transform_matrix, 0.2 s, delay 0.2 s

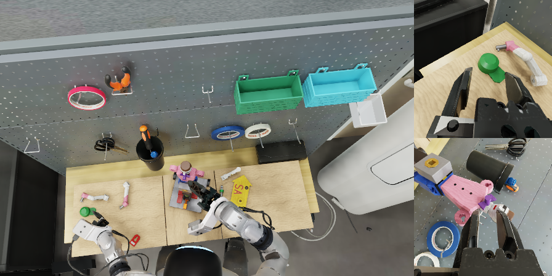R 279 41 338, 58 70 -42, 5 48 87, 21. L 184 421 73, 52 71 -48, 81 -59 1, 46. Camera 75 -10 1257, 36 2 -93, 8 -100 1
right matrix: -0.812 0.053 0.582 0.279 0.531 0.482 0.697 0.041 -0.243 0.875 -0.419 0.338; gripper: 0.021
left matrix: 0.273 0.810 0.520 0.184 0.390 -0.587 0.709 0.421 0.879 0.009 -0.476 0.073; gripper: 0.046

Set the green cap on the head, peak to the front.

right matrix: -0.812 0.053 0.581 0.279 0.530 0.483 0.697 0.041 -0.244 0.874 -0.420 0.338; gripper: 0.022
left matrix: 0.281 0.804 0.525 0.191 0.385 -0.595 0.705 0.427 0.879 0.004 -0.476 0.067; gripper: 0.047
